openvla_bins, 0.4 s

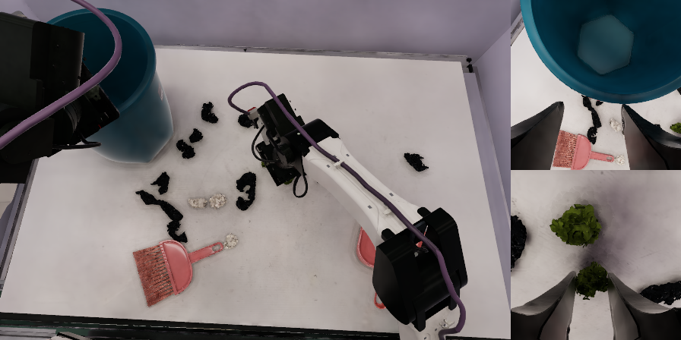R 70 7 776, -11 8 99, 86 -49 14, 31. L -270 -80 508, -37 -34 86, 82 -55 14, 60. Camera 763, 1 -34 -94

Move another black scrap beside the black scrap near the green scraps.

129 126 120 129 127 128 164 87 117 140 136 117 107 181
